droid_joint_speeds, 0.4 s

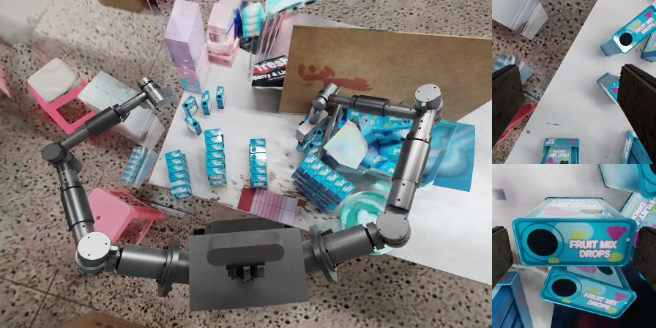R joints -11 51 -6 -81 101 60 10, 483 -331 113, -6 -4 -100, 62 -78 -1, 78. L joints 19 60 -29 -77 -69 79 -66, 645 316 232, 26 6 -96, 19 -98 -1, 61. Camera -4 -3 1340, 29 -2 -96, -8 -100 0

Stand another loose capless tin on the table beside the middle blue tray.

[-0.02, 0.01, 0.00, 0.01, -0.01, -0.01, 0.00, 0.00, 0.00, 0.00, 0.00, 0.00, 0.00, 0.00, 0.00, 0.23]
